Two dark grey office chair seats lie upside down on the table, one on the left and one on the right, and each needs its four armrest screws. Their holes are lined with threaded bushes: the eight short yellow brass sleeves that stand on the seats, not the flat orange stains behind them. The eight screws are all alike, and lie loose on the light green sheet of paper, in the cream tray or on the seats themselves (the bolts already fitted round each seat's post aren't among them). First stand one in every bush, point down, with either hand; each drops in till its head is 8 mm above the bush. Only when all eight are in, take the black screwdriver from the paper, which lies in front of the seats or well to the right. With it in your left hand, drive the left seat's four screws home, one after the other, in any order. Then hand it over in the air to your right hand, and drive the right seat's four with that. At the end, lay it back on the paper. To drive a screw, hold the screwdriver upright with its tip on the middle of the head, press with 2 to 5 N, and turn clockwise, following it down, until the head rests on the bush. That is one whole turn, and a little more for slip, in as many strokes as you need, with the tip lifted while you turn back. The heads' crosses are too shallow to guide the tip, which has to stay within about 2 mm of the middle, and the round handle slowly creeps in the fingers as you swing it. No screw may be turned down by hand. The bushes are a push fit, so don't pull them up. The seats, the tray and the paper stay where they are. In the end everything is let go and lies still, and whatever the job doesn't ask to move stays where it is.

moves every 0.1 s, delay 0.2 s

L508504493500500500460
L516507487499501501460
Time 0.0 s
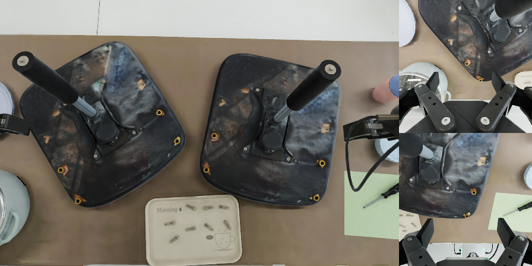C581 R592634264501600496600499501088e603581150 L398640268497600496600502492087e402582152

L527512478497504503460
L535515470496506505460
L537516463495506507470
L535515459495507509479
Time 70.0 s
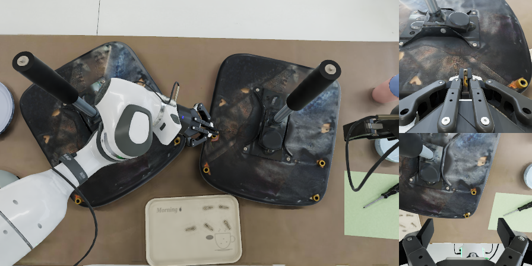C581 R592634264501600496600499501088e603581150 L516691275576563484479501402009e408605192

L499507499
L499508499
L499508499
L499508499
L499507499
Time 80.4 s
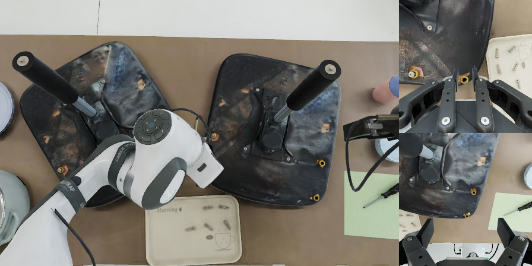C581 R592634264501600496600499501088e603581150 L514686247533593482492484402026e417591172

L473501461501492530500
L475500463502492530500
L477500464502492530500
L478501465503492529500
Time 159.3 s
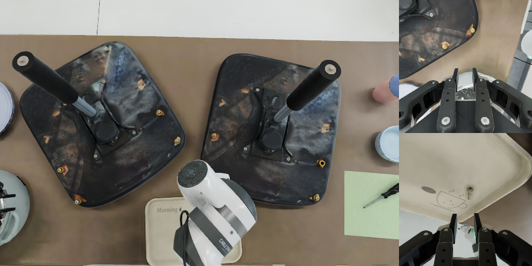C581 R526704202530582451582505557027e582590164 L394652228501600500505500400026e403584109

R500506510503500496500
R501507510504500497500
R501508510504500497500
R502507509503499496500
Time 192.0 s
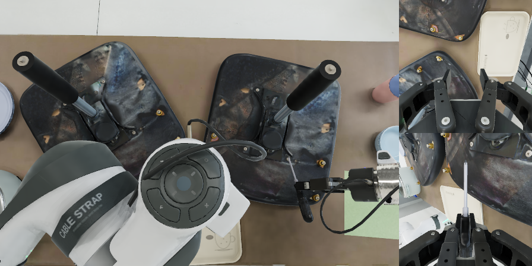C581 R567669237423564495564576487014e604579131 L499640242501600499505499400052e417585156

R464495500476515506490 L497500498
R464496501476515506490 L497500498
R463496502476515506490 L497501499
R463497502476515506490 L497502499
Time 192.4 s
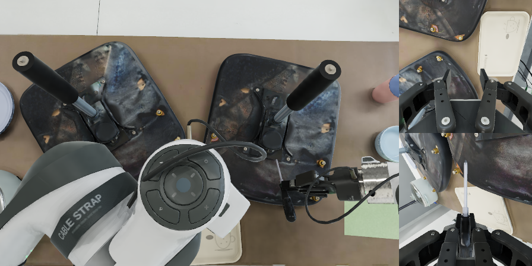C581 R557668237418557495554574460014e603579132 L499640242501600500505500400052e417585156

R462497501476514506490 L497502499
R462496501475513506490 L498502500
R462496501475512506490 L498501501
R461496502475512506490 L499500502
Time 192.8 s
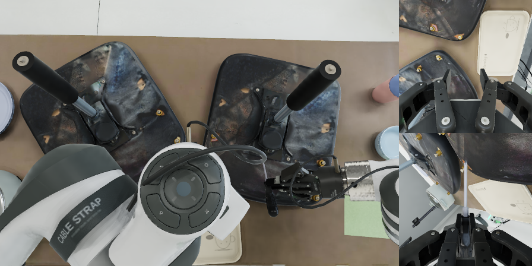C581 R546667238413549495541566437014e603579135 L499640241501600500505500400052e417585155

R460496502475511506490 L499500502
R459496502474511506490 L500500502
R458495502474510506490
R458495503474510507490
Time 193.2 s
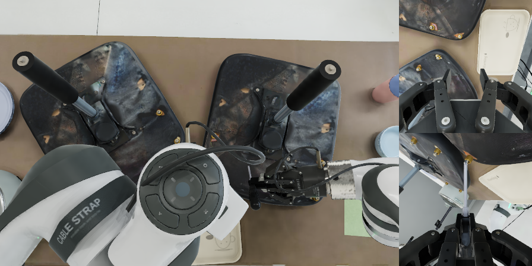C581 R536667239409542495527551418014e602580138 L498640241500600500506500400052e417585155

R456494504474509507490
R454494505474508507490
R451494507474507506490
R450494508476506506490
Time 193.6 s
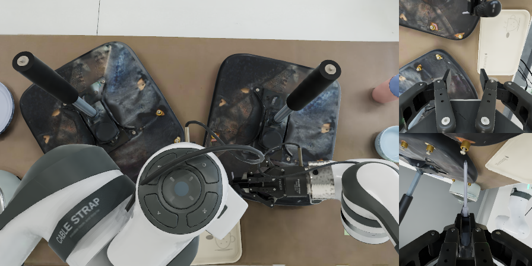C581 R525667239406534496514530406014e601580142 L498640242501600500506500400052e417585155

R459493507481504505490
R463493507486502504490
R468493507489501503490
R470492507491501503490
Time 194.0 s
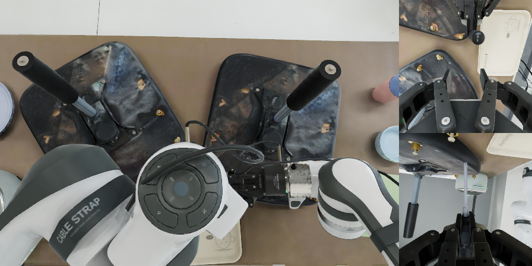C581 R513668240404527496507509401014e599581147 L498640242501600500506500400052e417585155

R472491506493501502490
R478491505495500502490
R481491504497500501490
R482491504
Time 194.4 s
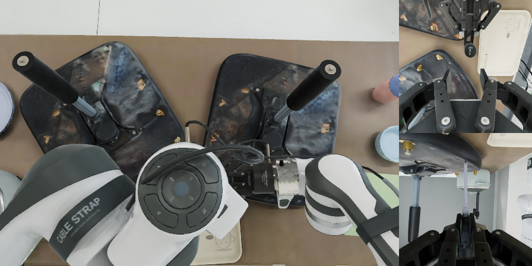C581 R506668241403525496504502400014e598582150 L498640242501600500506500400052e417585155

R482491504
R481491503
R483491503
R483491503
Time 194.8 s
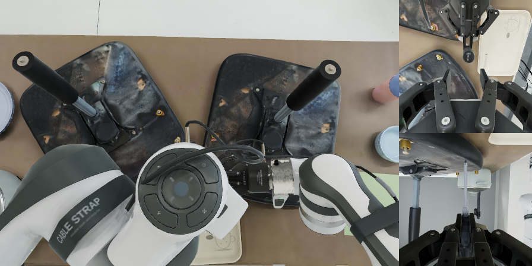C581 R504668241403525497504501400014e597582151 L498640242501600500506500400052e417585155

R484491504
R485491503
R487491503
R489491503
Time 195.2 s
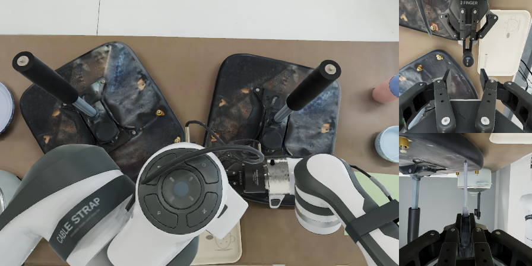C581 R501668241403525497504501400014e597582152 L498640242501600500506500400052e417585155

R490490503
R490490503
R491491502
R494495501
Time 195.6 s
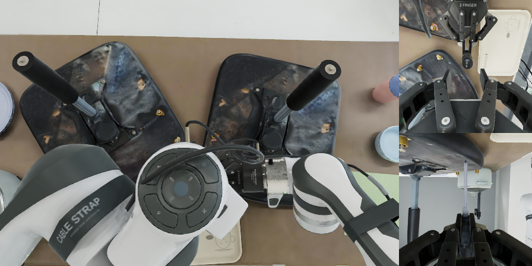C581 R500668242403525496504501400014e597582153 L498640242501600500506500400052e417585155

R498498500
hold
hold
hold
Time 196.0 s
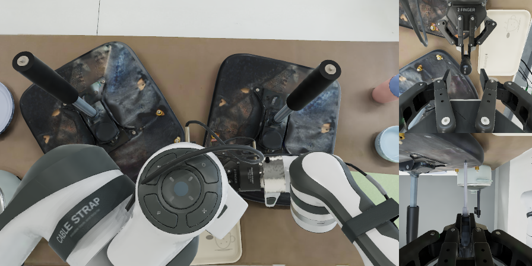C581 R498666242403524495505500400014e596583153 L498640242501600500505500400052e417585155

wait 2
L500506500
L500512500
L500517500
L500521500500500501500
L499521500
L499520500
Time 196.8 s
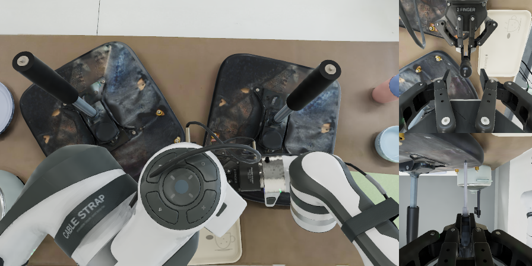C581 R498666242403524495505499400014e596583153 L499644242501600500506500400052e417585155

L499513500
L499511500
L499510500
L500508500
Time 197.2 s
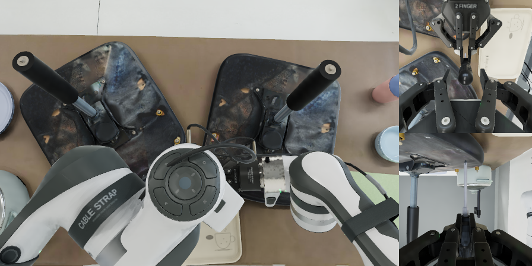C581 R498666242403524496504499400014e596583153 L498649242500600499506499400052e417585155

L500508500
L500508500
L500507500
L500506500501500501500
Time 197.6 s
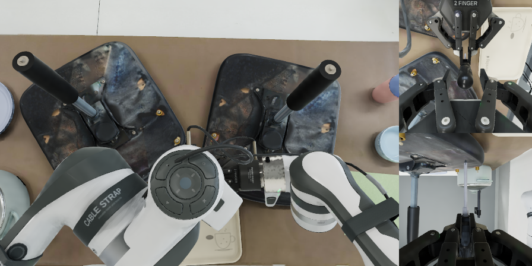C581 R498666242403524496504499400014e596583153 L498652242500600499506499400052e417584155

L500504500
L500503500
L501502501
hold
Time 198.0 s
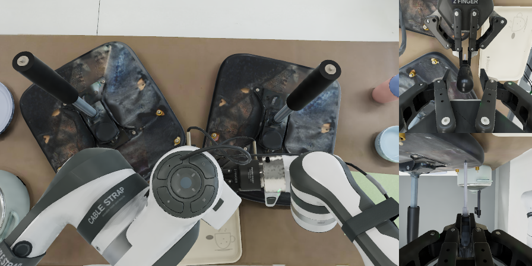C581 R498666242403524496504499400014e596583153 L498654242500600499506499400052e417584155

L501501501
hold
hold
hold
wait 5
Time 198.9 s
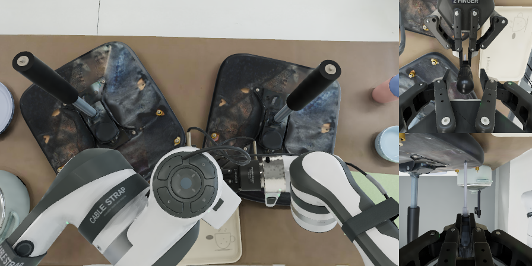C581 R498666242403524496504499400014e596583153 L498655242500600500505500400052e417584154

hold
hold
hold
hold
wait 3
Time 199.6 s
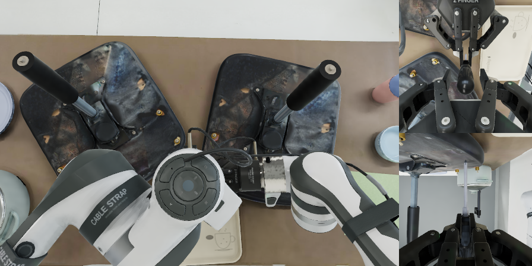C581 R498666242403524496504500400014e597583153 L498655242500600500505500400052e417584154

hold
hold
hold
hold
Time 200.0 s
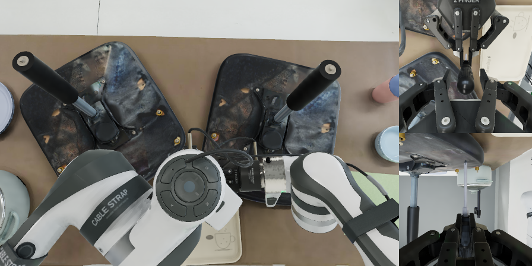C581 R499666242403524496504500400014e597582153 L498655242499600500506500400052e417584154

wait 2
L500500501499500500460
L500500501499500500460
L500500501499500500460
L500500501499500500464
L500500501499500500474
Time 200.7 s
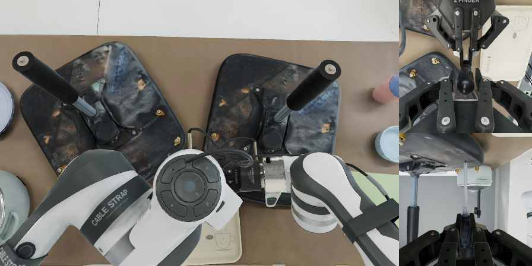C581 R499666242403524496504500400014e597582153 L498655242499600500506500400031e417584154

L500500501499500500474
L500500501499500500474
hold
hold
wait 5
